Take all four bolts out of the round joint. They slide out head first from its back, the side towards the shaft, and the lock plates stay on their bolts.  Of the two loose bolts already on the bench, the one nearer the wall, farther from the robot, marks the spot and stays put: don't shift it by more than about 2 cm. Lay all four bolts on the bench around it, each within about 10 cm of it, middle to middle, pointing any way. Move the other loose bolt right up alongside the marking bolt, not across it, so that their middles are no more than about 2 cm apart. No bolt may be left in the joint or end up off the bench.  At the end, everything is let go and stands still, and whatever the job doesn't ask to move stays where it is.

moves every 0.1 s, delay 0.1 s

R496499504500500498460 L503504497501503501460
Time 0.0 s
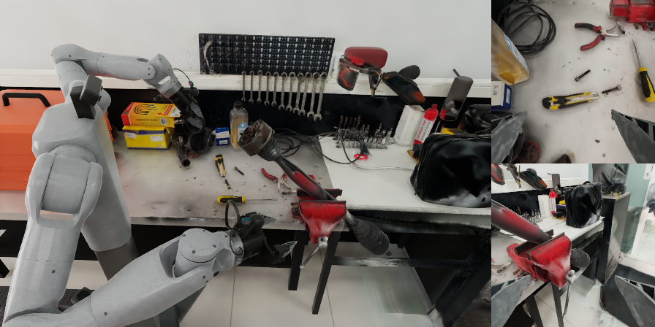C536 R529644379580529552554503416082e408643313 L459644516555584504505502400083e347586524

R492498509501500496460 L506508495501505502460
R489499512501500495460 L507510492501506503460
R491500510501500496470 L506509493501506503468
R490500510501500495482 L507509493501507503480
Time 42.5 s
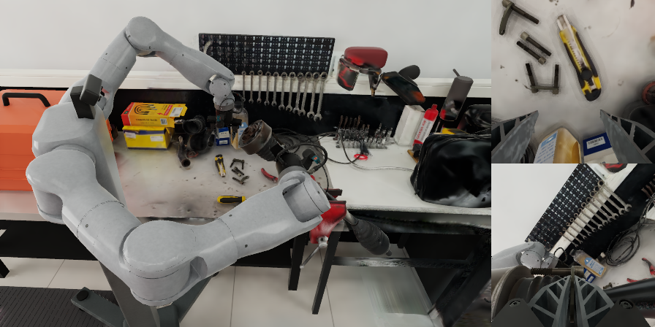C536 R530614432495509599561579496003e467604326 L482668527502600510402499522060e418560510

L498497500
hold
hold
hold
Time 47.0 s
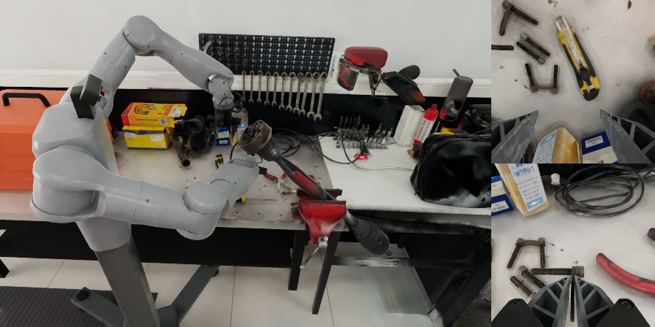C536 R511687502516559579597506475003e475626380 L482667527501600510402499521060e417559510

R503516514494498496499
R501514507496499498499
R499511504
R498509502
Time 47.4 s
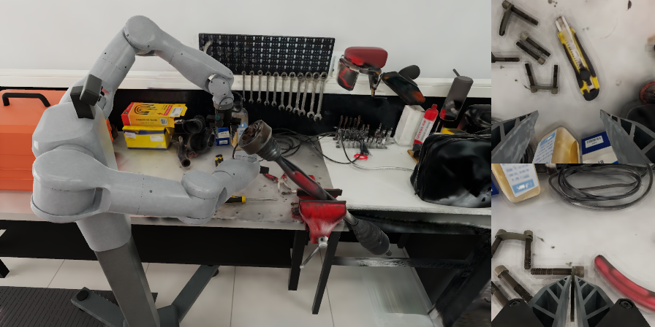C536 R513693506518564575597501477003e473626390 L482667527501600510402499521060e417559510

R497508501
R497505501
R497504500
R497504500500499500514
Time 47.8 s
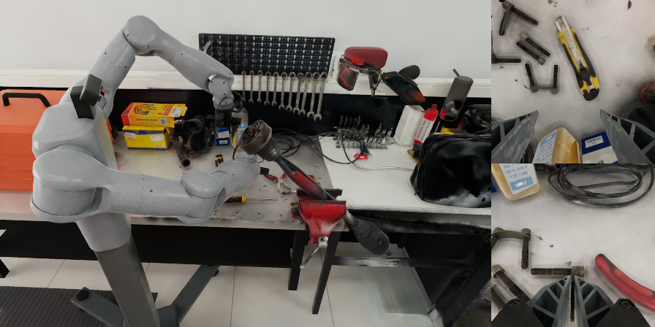C536 R513694507518564575597500477003e472627391 L482667527501600510402499521060e417559510

R497504500499499500513
R498503500499500500509
R498501501e498505499
hold
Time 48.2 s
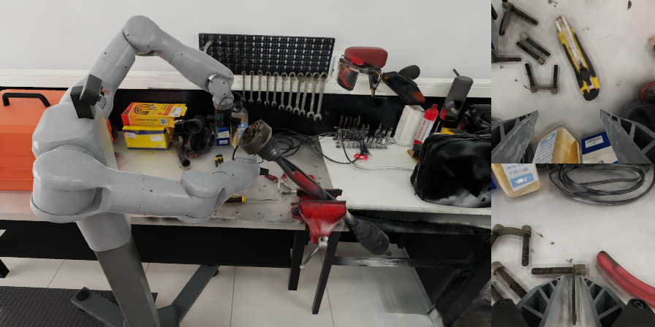C536 R513695507518564575597500477014e472627391 L482667527501600510402499521060e417559510

R498501500
R499495494
R498488488
R500482481
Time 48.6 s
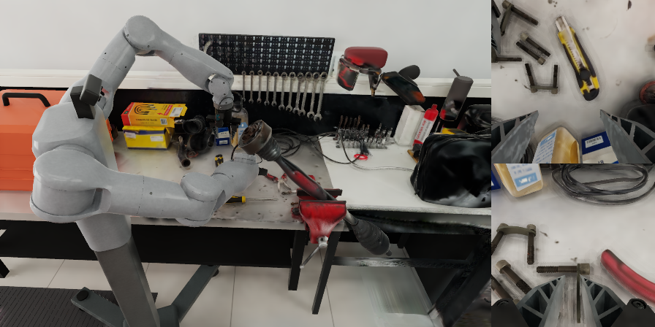C536 R511695506517564575597501478014e473628389 L482667527501600510402499521060e417559510

R500479478
R500479475500500499522
R500479474500500499522
R503486483501501499513
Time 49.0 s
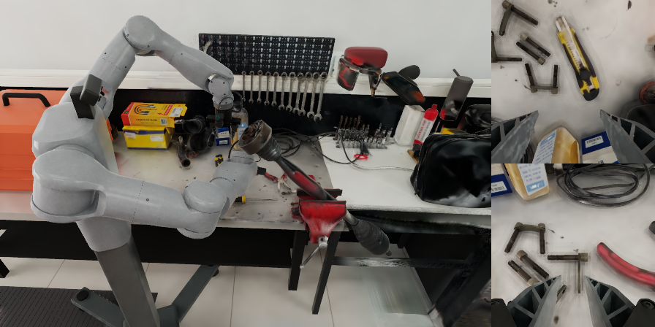C536 R509688497516565575598501478028e476625378 L482667527501600510402499521060e417559510

R505493493
R503498499
R502498500
R502498500
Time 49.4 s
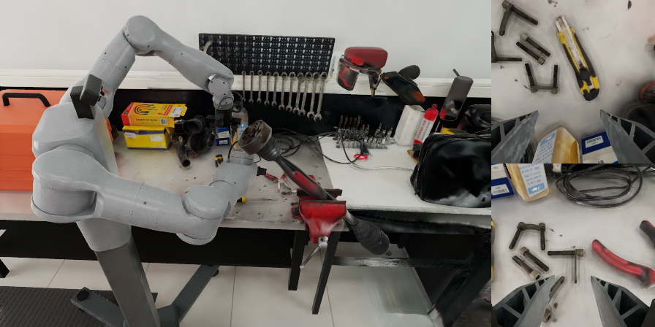C536 R509686494517564575597501478035e477624373 L482667527501600510402499521060e417559510

hold
hold
hold
hold
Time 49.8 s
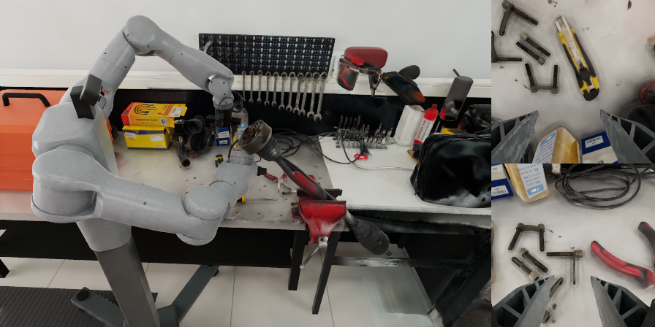C536 R510685494517564575597500477035e477625373 L482667527501600510402499521060e417559510

hold
hold
hold
hold
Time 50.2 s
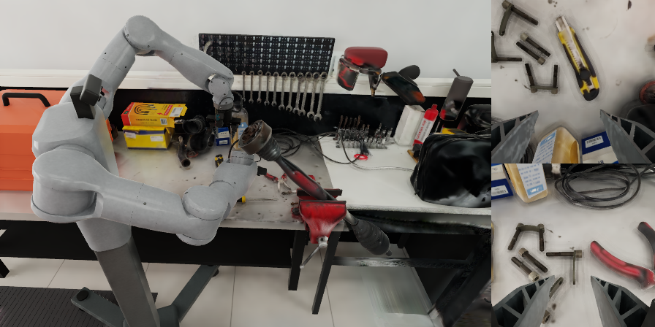C536 R510685494517564575597500477035e477625373 L482667527501600510402499521060e417559510

hold
hold
hold
hold
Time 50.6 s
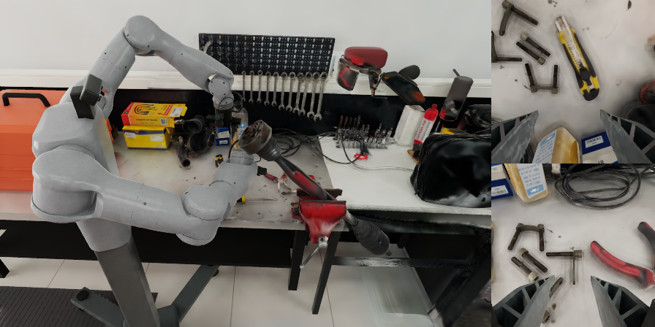C536 R510685494517564575597500477035e477625373 L482667527501600510402499521060e417559510

hold
hold
hold
hold
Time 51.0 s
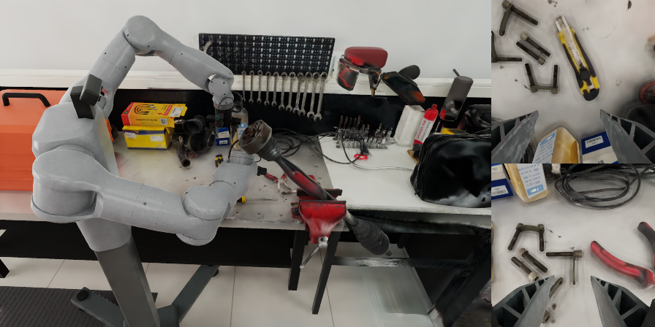C536 R510685494517564575597500477035e477625373 L482667527501600510402499521060e417559510

done
